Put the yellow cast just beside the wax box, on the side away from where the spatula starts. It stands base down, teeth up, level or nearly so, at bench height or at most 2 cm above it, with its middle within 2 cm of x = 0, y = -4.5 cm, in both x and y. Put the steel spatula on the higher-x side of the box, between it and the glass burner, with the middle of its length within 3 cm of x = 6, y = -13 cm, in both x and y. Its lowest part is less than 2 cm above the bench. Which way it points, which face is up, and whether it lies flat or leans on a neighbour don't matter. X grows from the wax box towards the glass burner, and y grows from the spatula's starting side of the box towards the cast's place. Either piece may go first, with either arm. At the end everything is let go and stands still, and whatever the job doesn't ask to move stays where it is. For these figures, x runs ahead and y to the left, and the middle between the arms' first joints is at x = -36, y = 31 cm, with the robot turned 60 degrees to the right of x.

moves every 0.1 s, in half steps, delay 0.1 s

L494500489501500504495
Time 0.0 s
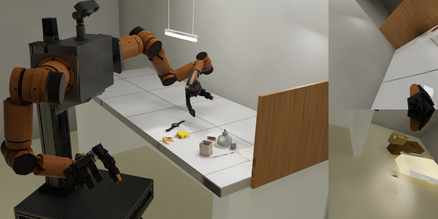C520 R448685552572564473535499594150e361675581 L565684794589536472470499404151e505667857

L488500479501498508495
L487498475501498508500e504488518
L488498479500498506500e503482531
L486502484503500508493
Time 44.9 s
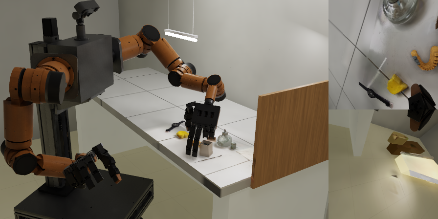C520 R448685552572564473535499594150e361675581 L537699694484585551535553423150e519644778

L503504501
L503504501
L503502501
L503502501
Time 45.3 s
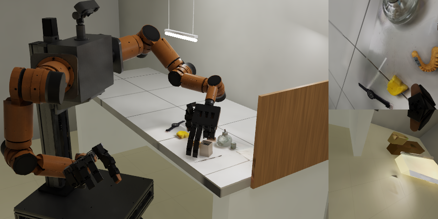C520 R448685552572564473535499594150e361675581 L538700694484585551535553423150e519644778

hold
L500504500
L500506500
hold
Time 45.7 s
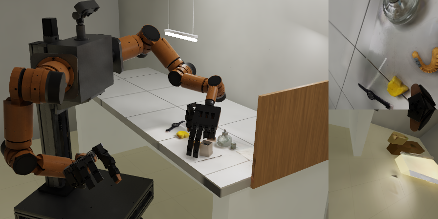C520 R448685552572564473535499594150e361675581 L538700695484585551535553423150e519644778

L500504500
L500504500
hold
L499502498
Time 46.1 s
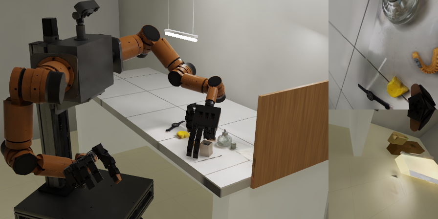C520 R448685552572564473535499594150e361675581 L538701695484585551535553423150e519644778

L499504498
hold
L500502500
L500504500
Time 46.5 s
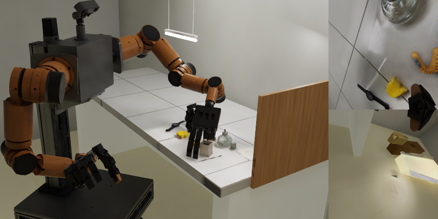C520 R448685552572564473535499594150e361675581 L538701694484585551535553423150e519644778

hold
L500504500
hold
L500500500
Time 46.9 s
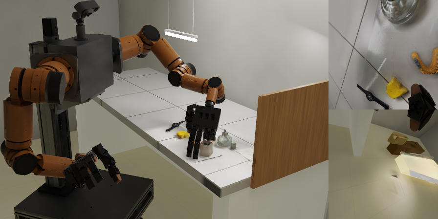C520 R448685552572564473535499594150e361675581 L538702694484585551535553423150e519644778

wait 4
L500496500
L500498487500498500500
L500500477498494501500
L499500481
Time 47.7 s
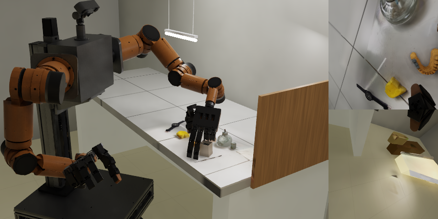C520 R448685552572564473535499594150e361675581 L538702693483585550536553423150e518643777

L499500481500492500500
L499500473500488500500
L498502471500488500500
L498500482500492500500
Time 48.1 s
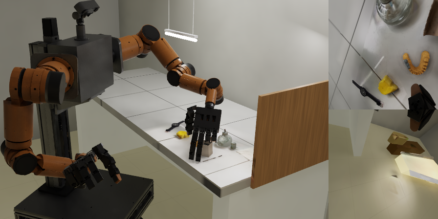C520 R448685552572564473535499594150e361675581 L538702688479585549542553426150e517643775

L498500484498492501500
L500500477498486501500
L499500473500484500500
L498502484499492498500
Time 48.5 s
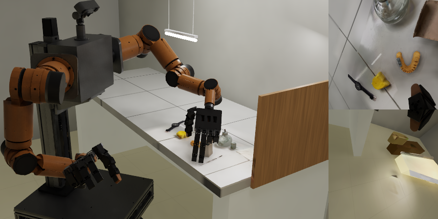C520 R448685552572564473535499594150e361675581 L538702683474585546548552430150e515644774

L500502483499490498500
L499502475500484500500
L499500473500482500500
L500500483500490500500
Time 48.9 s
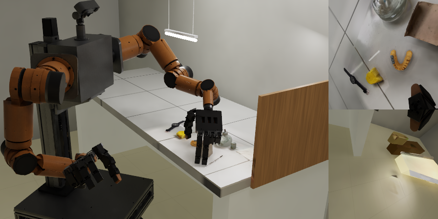C520 R448685552572564473535499594150e361675581 L538702678470585543555552435150e512645773

L501502485500490500500
L502500476498482501500
L503502473497480499500
L501502485500488500500
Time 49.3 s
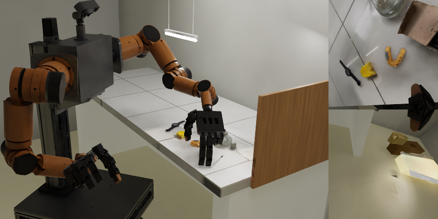C520 R448685552572564473535499594150e361675581 L539702674465586538562552441150e510646772

L501500485500488500500
L504500475500480500500
L503502473499480498500
L506500475499478498500
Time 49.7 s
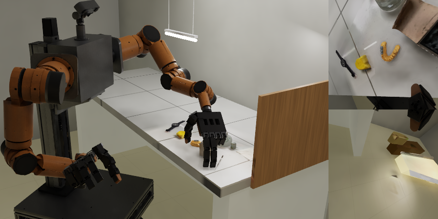C520 R448685552572564473535499594150e361675581 L539703669460586533569552450150e507647771

L506502475500476500500
L506502475499478498500e493494492
L507500474499478498500e490494489
L512500474499476498500
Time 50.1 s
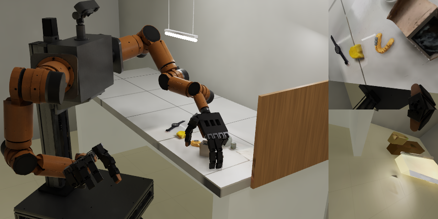C520 R448685552572564473535499594150e361675581 L541703663455586525578551463150e504647769

L507500474500476500500
L508500480499480498500
L506498483499482498500e453490466
L501492491500492500500e456490467
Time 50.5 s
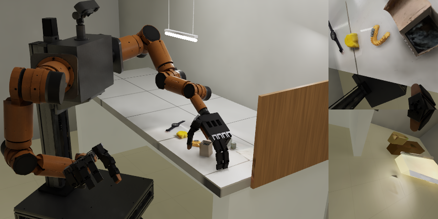C520 R448685552572564473535499594150e361675581 L543703659453586517583550477150e500645764

L492484495
L509488501502498499500
L522496507502500495500
L524496508502500495500
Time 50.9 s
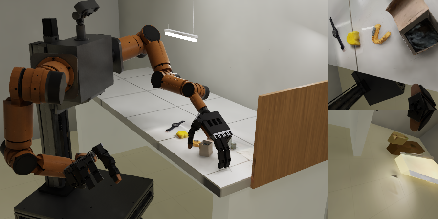C520 R448685552572564473535499594150e361675581 L544701658453587517584550479150e495643760

L513508506e492494490
L504514501e488496490
L496514499
L500510500
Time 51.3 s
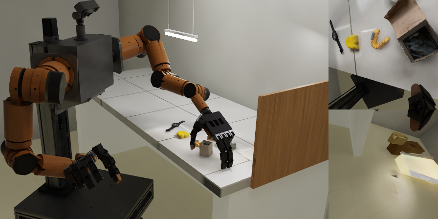C520 R448685552572564473535499594150e361675581 L547703659454587518585549480150e494642760

L498506507
L497500514503500501500
L495498521
L494496525503500503500
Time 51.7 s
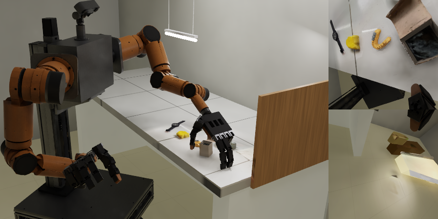C520 R448685552572564473535499594150e361675581 L546703661454587518585549480151e493644761

L495498527
L495496527503500503500
L493496526
L494496525503500501500
